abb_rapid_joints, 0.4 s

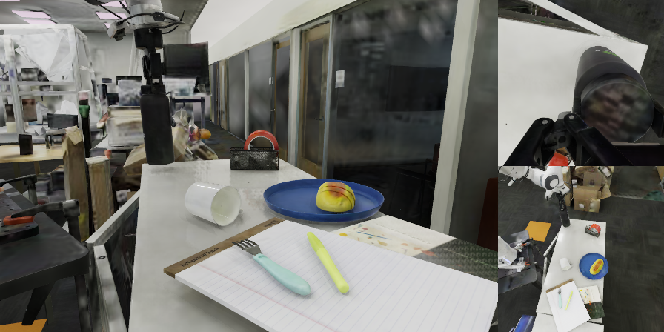R joints -7 16 31 -118 -13 132 49, 545 218 232, 2 -2 -100, 33 94 -1, 67. Camera 34 -698 238, 68 70 -22, 72 -70 0
MoveAbsJ [-7.3,15.7,30.8,-118.3,-13.3,132.3,49.1], vmax, fine, tool0;
g_MoveTo 66.6;

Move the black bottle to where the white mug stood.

MoveAbsJ [-7.5,14.2,31.1,-118.0,-10.8,130.2,47.3], vmax, fine, tool0;
g_MoveTo 26.7;
